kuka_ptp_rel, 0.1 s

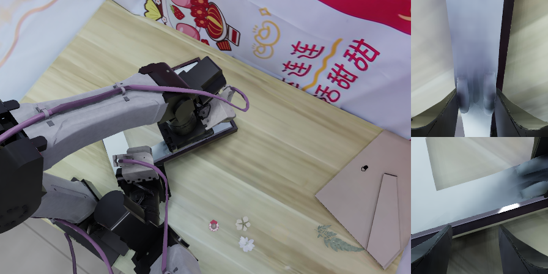R joints 82 105 46 25 35 21, 146 187 42, 66 60 -45, 67 -74 0, 42. L joints -15 89 56 -52 2 17, 234 173 50, 8 -6 -100, -52 -85 1, 32. Camera 103 2 699, 26 17 -95, 55 -83 0

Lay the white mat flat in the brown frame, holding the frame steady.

R: GRIP(41.6)
L: PTP_REL {A1 0.00, A2 0.04, A3 -0.04, A4 0.10, A5 0.00, A6 0.00}
L: GRIP(0.0)
